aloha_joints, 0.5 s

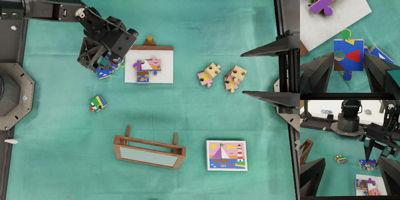R joints 1 -53 71 0 -15 -10, -3 -177 269, -2 100 -5, 99 3 16, 65. L joints 27 6 32 -22 46 73, 109 120 51, -17 -24 -95, -85 52 2, 35. Camera -133 8 664, 19 1 -98, 1 -100 0
[0.476, 0.108, 0.563, -0.386, 0.795, 1.267, 0.54, 0.020, -0.931, 1.239, 0.003, -0.260, -0.167, 1.00]

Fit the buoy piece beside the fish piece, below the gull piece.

[0.306, 0.220, 0.380, -0.252, 0.672, 0.651, 0.36, 0.020, -0.931, 1.239, 0.003, -0.260, -0.167, 1.00]
